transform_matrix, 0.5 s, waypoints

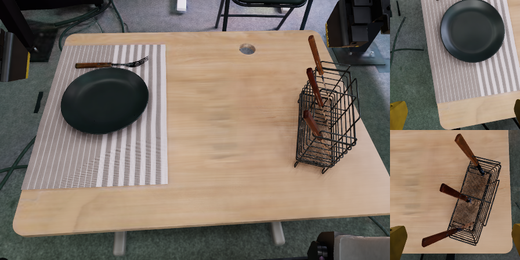R 280 -308 307, 47 1 -88, 0 -100 -1, 94. L 268 237 281, 47 -12 -87, -14 -99 6, 94. Camera -29 -25 558, 55 -6 -83, -7 -100 3
right matrix: 0.884 0.003 0.468 0.280 -0.002 -1.000 0.010 -0.308 0.468 -0.010 -0.884 0.307; gripper: 0.094
left matrix: 0.870 -0.138 0.474 0.268 -0.092 -0.989 -0.119 0.237 0.485 0.060 -0.872 0.281; gripper: 0.094

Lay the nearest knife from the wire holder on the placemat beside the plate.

right matrix: 0.883 0.015 0.468 0.277 0.008 -1.000 0.017 -0.314 0.468 -0.011 -0.883 0.307
left matrix: 0.791 -0.266 0.550 0.274 -0.132 -0.953 -0.271 0.172 0.597 0.142 -0.790 0.274
